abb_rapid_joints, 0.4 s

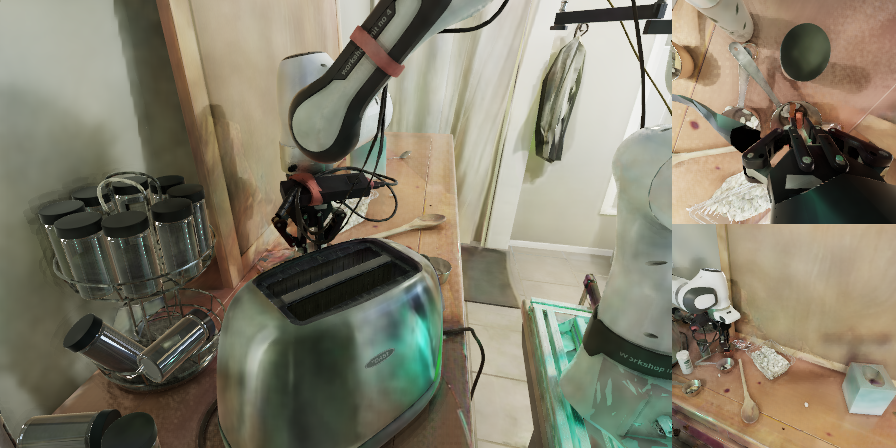R joints 10 8 -18 -135 2 142 44, 506 -75 35, 0 0 -100, 80 59 0, 21. Camera 262 518 405, 28 -86 -43, -95 -31 -2
MoveAbsJ [9.8,7.7,-18.1,-134.8,2.3,141.6,44.0], vmax, fine, tool0;
g_MoveTo 21.2;

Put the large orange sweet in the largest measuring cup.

MoveAbsJ [10.0,1.5,-18.6,-132.5,-0.8,133.4,46.0], vmax, fine, tool0;
g_MoveTo 25.6;
